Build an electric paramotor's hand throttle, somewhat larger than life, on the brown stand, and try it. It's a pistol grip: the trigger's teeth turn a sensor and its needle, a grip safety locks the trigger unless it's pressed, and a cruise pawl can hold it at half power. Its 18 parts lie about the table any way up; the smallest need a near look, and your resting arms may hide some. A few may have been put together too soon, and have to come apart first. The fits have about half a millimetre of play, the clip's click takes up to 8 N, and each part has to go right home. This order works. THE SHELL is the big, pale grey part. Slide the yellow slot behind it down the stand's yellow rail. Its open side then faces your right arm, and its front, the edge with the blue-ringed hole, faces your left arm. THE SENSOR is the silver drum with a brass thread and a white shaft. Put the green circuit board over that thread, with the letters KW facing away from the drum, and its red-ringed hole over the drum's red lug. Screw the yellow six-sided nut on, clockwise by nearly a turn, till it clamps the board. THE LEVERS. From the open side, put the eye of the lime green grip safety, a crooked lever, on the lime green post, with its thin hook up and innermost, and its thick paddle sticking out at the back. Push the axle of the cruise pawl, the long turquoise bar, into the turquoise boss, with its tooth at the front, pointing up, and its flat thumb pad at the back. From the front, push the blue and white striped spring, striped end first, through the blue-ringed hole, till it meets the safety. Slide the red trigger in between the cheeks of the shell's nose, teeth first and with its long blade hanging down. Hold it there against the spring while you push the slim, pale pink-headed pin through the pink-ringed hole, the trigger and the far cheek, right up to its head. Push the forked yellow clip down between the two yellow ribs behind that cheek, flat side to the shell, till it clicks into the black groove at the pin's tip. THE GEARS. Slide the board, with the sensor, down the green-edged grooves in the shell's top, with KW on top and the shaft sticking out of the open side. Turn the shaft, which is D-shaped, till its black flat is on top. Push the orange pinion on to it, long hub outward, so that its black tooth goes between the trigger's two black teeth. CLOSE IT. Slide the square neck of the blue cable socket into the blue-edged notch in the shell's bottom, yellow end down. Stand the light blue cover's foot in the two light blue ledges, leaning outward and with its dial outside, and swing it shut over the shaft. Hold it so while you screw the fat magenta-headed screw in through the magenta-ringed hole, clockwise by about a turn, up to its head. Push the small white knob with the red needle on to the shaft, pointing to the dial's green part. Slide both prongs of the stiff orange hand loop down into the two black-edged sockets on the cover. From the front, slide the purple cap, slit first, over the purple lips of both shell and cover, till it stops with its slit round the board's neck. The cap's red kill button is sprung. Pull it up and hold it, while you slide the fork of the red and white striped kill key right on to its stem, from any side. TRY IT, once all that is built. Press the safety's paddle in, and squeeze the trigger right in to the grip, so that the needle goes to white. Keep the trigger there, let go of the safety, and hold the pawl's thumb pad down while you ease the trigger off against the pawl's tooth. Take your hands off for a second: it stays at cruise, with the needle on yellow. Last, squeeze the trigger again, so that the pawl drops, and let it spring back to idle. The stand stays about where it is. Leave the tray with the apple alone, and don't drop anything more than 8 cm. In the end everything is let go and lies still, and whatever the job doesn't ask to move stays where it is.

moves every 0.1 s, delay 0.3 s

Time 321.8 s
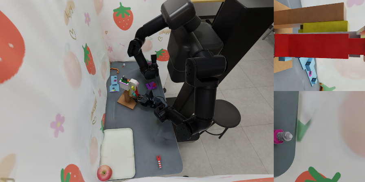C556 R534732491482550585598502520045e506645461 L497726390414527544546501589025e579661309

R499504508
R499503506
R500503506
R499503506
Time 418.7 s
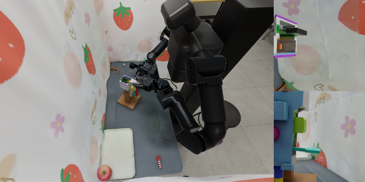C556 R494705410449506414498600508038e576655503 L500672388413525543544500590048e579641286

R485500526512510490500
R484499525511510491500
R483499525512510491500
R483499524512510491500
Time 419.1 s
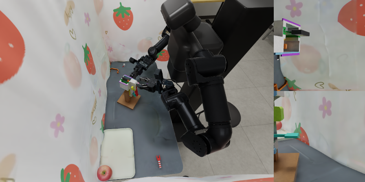C556 R488706420439529426515596525038e581650507 L505670386414526543545500590048e581636283

R482499524512511491500
R483500525511511491500
R484499524511510492500
R483500526512510492500
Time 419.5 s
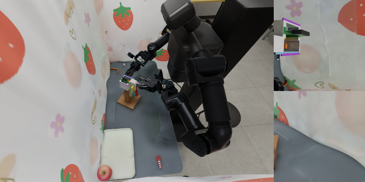C556 R481707431435551444533586539038e582649508 L505670386414526543545500589048e581636283

R485501526511511492500
R486501526511511492500
R488503526511510491500
R489503527512510492500
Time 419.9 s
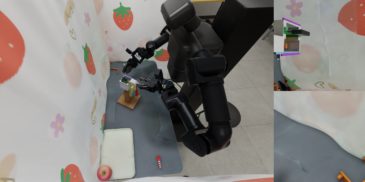C556 R475709443437569465552572547038e580651507 L505670386414526543545500589048e581636283

R491505528512511492500
R494507526511511491500
R495508526511510491500
R496509527512510491500
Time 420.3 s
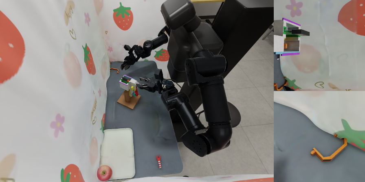C556 R471711456443582489568554549038e576654504 L505670386414526543545500589048e581636283

R498510527512510491500
R499510526511510491500
R499511526512511491500
R498511526512511491500
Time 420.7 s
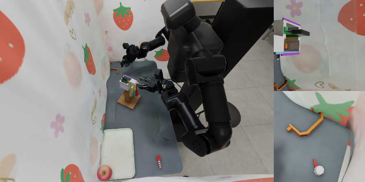C556 R470715468456589513582534546038e570657501 L505670386414526543545500589048e581636283

R498512523511510492500
R498511521510508493500
R499509514507506494500
R497508510504504497500
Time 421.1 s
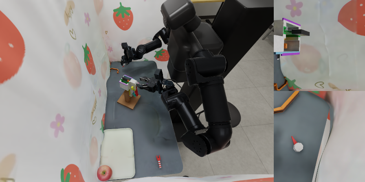C556 R471720480472590535592515536038e563660497 L505670386414526543545500589048e581636283

R497509507502502498500
R499509506502502498500
R499507505
R499507503501501499500
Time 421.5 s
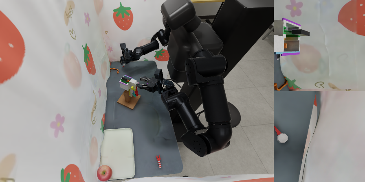C556 R470724486482587545595505530038e559662494 L505670386414526543545500589048e581636283

R499506504
R499506503501501499500
R500506503502501499500
R499504502
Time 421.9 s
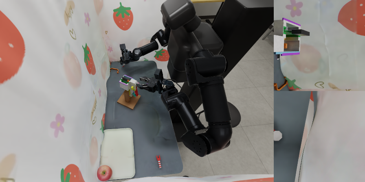C556 R470727489484587547596502528038e557662493 L505670386414526543545500589048e581636283

R500502500
hold
hold
hold
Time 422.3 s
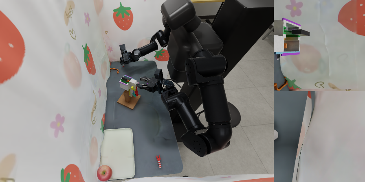C556 R470728490486586549596501527038e556662492 L505670386414526543545500589048e581636283

hold
R499506502
R498511505501501500500
R499508504
R499506503
R498506503
R499507504
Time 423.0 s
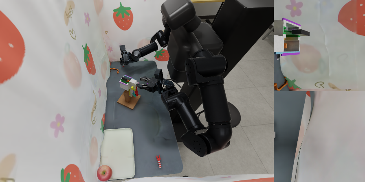C556 R470731492486586550597501526038e556663491 L505670386414526543545500589048e581636283

R499506503
R499506503
R499506503
R499505503
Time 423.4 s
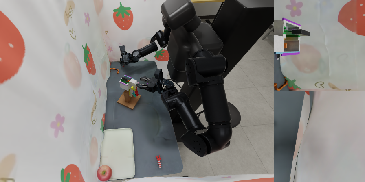C556 R469733493486585550597501526038e555663491 L505670386414526543545500589048e581636283

R499503502
Re502502496
Re502502496
hold
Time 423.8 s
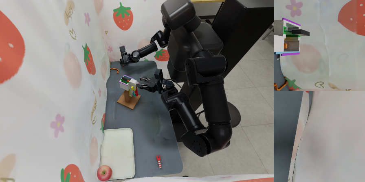C556 R469736494486585550597501526038e555663490 L505670386414526543545500589048e581636283

hold
R501500500500500500462
R501500500500500500462
R501500500500500500475
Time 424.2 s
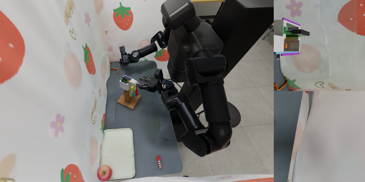C556 R468735494486585550597501526038e555663489 L505670386414526543545500589048e581636283

R500500500500500500484
R500500500500500500484
R500500500500500500484
hold
